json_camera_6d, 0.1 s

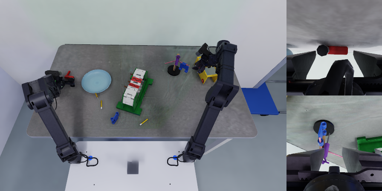R 315 -179 980, -50 10 86, -58 70 -42, 35. L -527 -120 1120, 11 -49 86, -99 -10 7, 82. Camera 928, 2 -52 -85
{"right": {"position": [0.315, -0.179, 0.980], "rotation": [0.645, 0.708, 0.287, -0.582, 0.698, -0.416], "gripper": 0.035}, "left": {"position": [-0.527, -0.120, 1.120], "rotation": [-0.048, 0.865, 0.500, -0.993, -0.096, 0.069], "gripper": 0.082}}

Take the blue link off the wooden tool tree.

{"right": {"position": [0.318, -0.177, 1.012], "rotation": [0.555, 0.784, 0.280, -0.643, 0.617, -0.453], "gripper": 0.036}, "left": {"position": [-0.527, -0.119, 1.120], "rotation": [-0.049, 0.864, 0.501, -0.993, -0.096, 0.069], "gripper": 0.083}}
